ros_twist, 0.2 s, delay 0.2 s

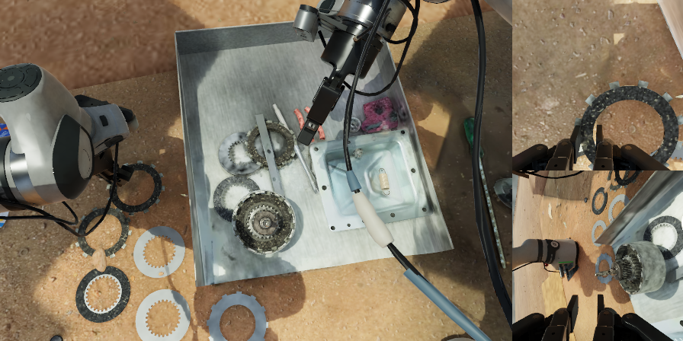R 445 -87 262, -59 58 -57, 49 -31 -82, 25. L 528 288 65, 0 0 -100, -53 -85 -1, 21. Camera 203 54 784, 36 -8 -93, -23 -97 0

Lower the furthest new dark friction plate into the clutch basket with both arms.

right_twist: {linear: {x: -0.032, y: 0.032, z: -0.021}, angular: {x: 0.02, y: 0.05, z: 0.09}}
right_gripper: {position: 0.025}
left_twist: {linear: {x: -0.056, y: -0.098, z: 0.215}, angular: {x: -0.14, y: -0.31, z: -0.04}}
left_gripper: {position: 0.000}
